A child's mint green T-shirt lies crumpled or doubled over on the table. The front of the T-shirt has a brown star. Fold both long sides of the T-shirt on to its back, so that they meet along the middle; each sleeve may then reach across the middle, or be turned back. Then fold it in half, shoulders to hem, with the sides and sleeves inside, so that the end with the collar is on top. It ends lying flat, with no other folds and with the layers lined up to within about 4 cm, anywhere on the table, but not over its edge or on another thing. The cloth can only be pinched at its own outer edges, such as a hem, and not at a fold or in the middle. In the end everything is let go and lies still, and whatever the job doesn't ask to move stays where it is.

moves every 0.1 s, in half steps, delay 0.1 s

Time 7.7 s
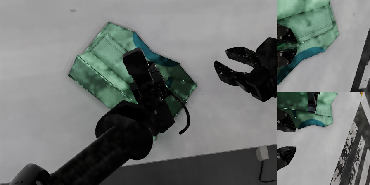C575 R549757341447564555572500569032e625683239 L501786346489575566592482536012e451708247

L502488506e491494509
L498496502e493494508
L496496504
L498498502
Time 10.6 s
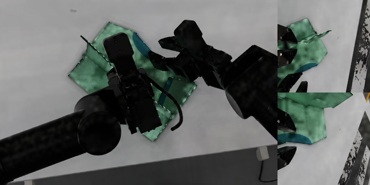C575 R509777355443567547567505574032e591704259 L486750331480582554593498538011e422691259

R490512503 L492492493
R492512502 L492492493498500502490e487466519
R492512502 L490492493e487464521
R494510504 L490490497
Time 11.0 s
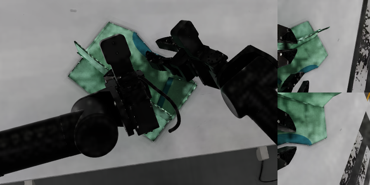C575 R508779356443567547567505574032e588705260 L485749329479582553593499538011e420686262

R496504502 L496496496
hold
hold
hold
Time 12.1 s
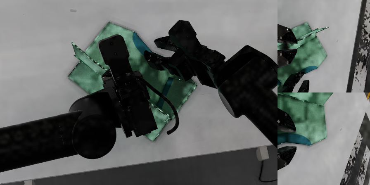C575 R507781357443567547567505574032e587705261 L484748329479582553593499537011e419683263

R500516502
R500514502
R500514502
R500514504
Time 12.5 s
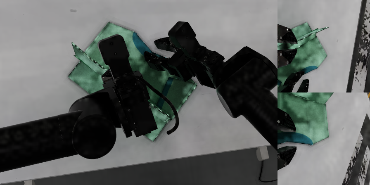C575 R507784358443567547567505574032e585706261 L484748329479582553593499537011e419683263

R500514502
R500514500
R500516500
R500514498
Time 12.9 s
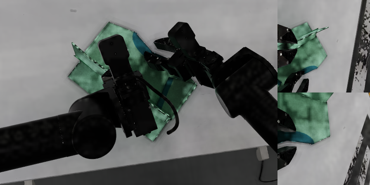C575 R507786358443567547567505574032e583706262 L484748329479582553593499537011e419683263

R500514498
R500516500
R502514498
R502514498
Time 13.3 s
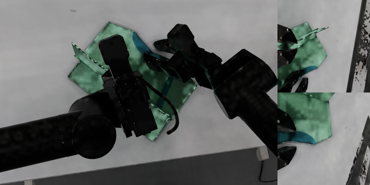C575 R507788358443567547567505574032e582706262 L484748329479582553593499537011e419683263

R504520496
R500500500500500500500
R500500500
hold
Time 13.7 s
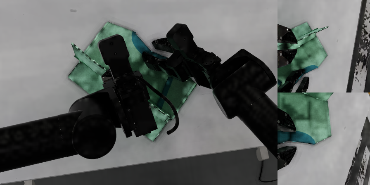C575 R506788359442566548566505575032e581706262 L484748329479582553593499537011e419683263

hold
R502498500
R502494500
R502494500500500502468
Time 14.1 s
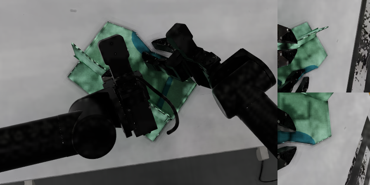C575 R505788359442566547566505575032e581706263 L484748329479582553593499537011e419683263

R504498502500500502468
R504502500500500500478
R504502500500502500490
R504500500500502500490
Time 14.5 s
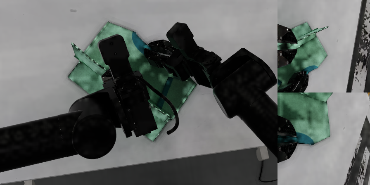C575 R505787359442566548566505575011e581706262 L484748329479582553593499537011e419683263

R502500500500500500490
R502492500
R502484500
R500486500
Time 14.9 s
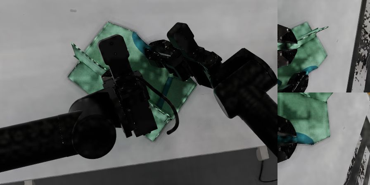C575 R506787359442566548566505575011e582706262 L484748329479582553593499537011e419683263

R500496500
hold
hold
hold
R504472500 L498498498
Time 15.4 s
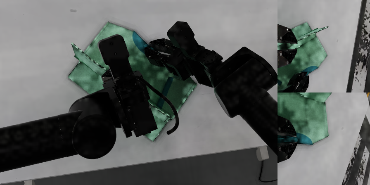C575 R506785359442566548566505575011e583706262 L484748329479582553593499537011e418683263

R508440500498502498490 L494498494
R508422505 L494496492
R502420506 L489498489500500498490e482480503
R502424502502502500490 L485498485502502496490e474480498
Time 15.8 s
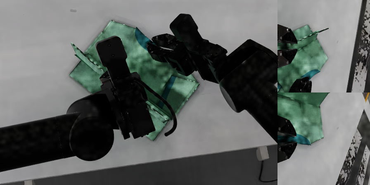C575 R507775359443567547567505574011e588704262 L482747327479582553593499538011e417682262

R502424502502504500490 L481498483
R500424502502504500490 L479498479502504494490
R502424502502504500490 L475498478503504490490
R500422502502506500490 L470502476503502492490
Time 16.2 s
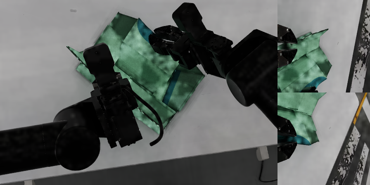C575 R508761359445568549569505572011e591703262 L478747324483582555593495536011e410679260

R501434490504514500490 L460506472503508488490e439476460
R499444476504522500490 L444508473503514486490e418464441
R494464468500520500490 L439506478503510490490
R494482464502524500490 L447506481503512488490
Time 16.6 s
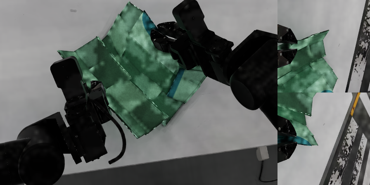C575 R509750356452568556577502563011e590705258 L468748320494581558594486530011e396674250

R499498458502532500490 L441512484503516486490
R493508458498520502490 L449510489502510492490
R493508458500520502490 L451510493501512490490
R501510454502532500490 L448512495501518484490
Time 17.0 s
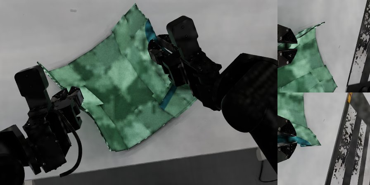C575 R510749349464567565588501548011e583712248 L458749317507580560595477521011e385668237

R491512454498520502490 L444514497500508492490
R493514454500520502490e479514449 L448514501501508490490
R501514450502530498490e476514437 L446518499503516484490
R487520447498520500490 L438518502502508492490
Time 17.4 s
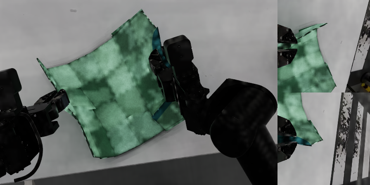C575 R511751341478566571596499530011e576716236 L449752316522578559594466510011e380663227

R489522459498514502490 L448524501501506490490
R504528464500520500490 L448532499501510482490
R501536454500520500490e508500461 L428542494499508484490
R504544462498512500490e529496480 L435546492499504482490
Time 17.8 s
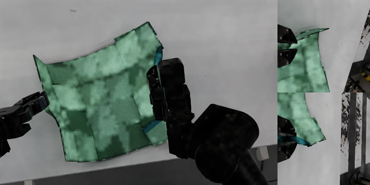C575 R511756333489566574599500515011e573718226 L439756316535573558590456503011e378660221

R512554473498506498490 L441554490499502480490
R515552479 L441558486499502482490
R517560483500502500490 L447560487499500484490
R521568489e530494498 L451562489499500484490e513538509
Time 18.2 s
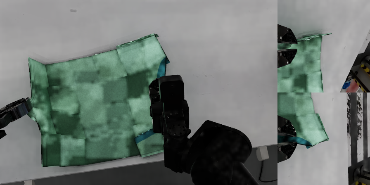C575 R513765328493566574600500510011e577717223 L428765315547567558582443500011e378662220

R523570489498502498490e528494504 L455558489497500484490e515540511
R522570493 L459552492497498488490
R518568499 L468546498499498490490
R522570499 L474544498499500490490
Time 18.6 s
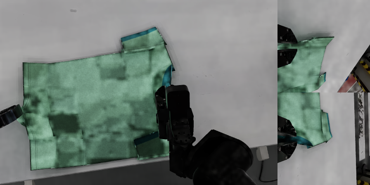C575 R517779327494566574600500508011e581716222 L421776313554562557575434500011e380668222

R514542497 L480530495
R506516498 L490514497
R498498500500500500522 L500500498500500500522
R498494500500500500522 L502498498500500500522
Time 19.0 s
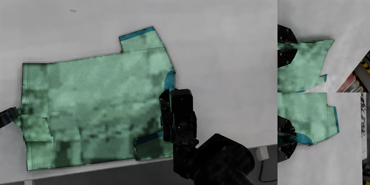C575 R520786327494567574600499508012e582716222 L418780313556560557573432500012e382671224

R497458490500500500519e524494505 L494462492500500500518
R499424482500500500508e536490498 L487428487500500500507
R497406480 L483410487
R497408478 L491410487
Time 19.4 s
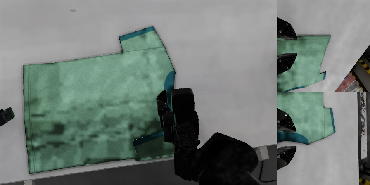C575 R520776325495568574600499508031e585715222 L415771310555561557574432501030e379666220

R499444488 L496446492
R498480498 L502480502
L506500500
hold
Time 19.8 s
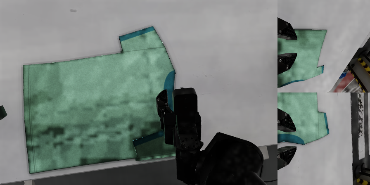C575 R520767323494567574600500508032e588714221 L414762309556560557573432500030e377660215

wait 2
R498502494498484498500 L521502515504510506500
R493504488498468496500 L538502530509520513500
R495498490498464496500 L547498541513522517500
R491498487498464496500 L543496541513522517500
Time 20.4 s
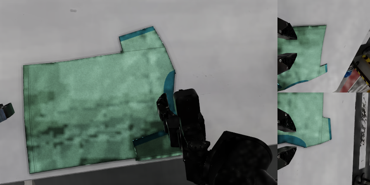C575 R519768321485569571597498523032e594711223 L419763312557562554577437490030e377661218

R491498487498464496500 L547496539513524517500
R491502487498464496500 L547496541513522517500
R493500486498462494500 L545498539513522517500
R493502486498462494500 L545498539513524517500
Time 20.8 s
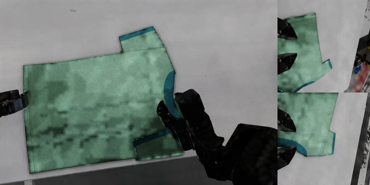C575 R517769317469571563588497548032e604706230 L428763320557565550582450472030e380664225

R491500489498464496500 L543500539511522517500
R491502487498464494500 L542502537511522517500
R493502486498464494500 L544500537513524517500
R493502486498462496500 L542500537513522517500
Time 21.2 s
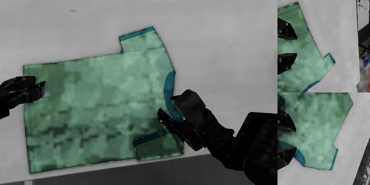C575 R516770314456574551572496569032e611699238 L438763328557568546581464453030e383666234

R495504486498462494500 L540500538511522517500e522514537
R495504488498464494500 L542502535511522517500e524516537
R493502488498464494500 L545498539513522517500
R495504486498464494500 L544502537511522517500
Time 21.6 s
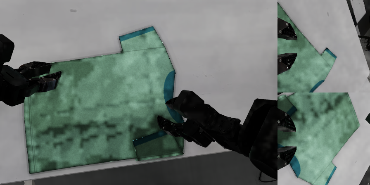C575 R514770310446576535550496586032e614694246 L447763335556571543575479437030e388668242

R493504486498464496500 L543504539511522517500
R493504486496462496500 L542508537511524517500
R495506486496464494500 L542516537511524517500
R495508486498466494500 L542524537511522517500
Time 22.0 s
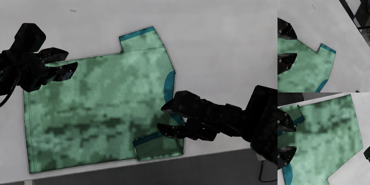C575 R513771307441579518525497597032e615690253 L456764343553575540565494424030e395669251

R491514481498466496500 L540538534511520517500
R493518480498470496500 L534542530509516513500
R493516482498478498500 L523538521507512510500
R491518483498482498500 L513536513504508508500
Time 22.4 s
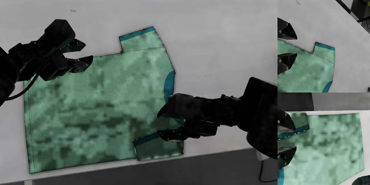C575 R512774303441581503503498600032e613688258 L464771350551577539554507416030e404672259

R491520483498486498500 L511534509502506506500
R491516485500488498500 L510530505
R493512488500490498500 L506524506500504502500
R493510490498492500500 L502520504
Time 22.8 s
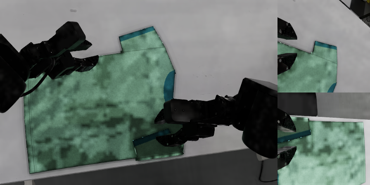C575 R511777300443582497494499600032e612689259 L467776352550578538550510414030e410676262

R493510490498494500500 L502518504500502504500
R496510492500494500500 L504518502
R493508490500492500500 L506516504502502502500e514518499
R496508492500494500500 L502516504e514518497
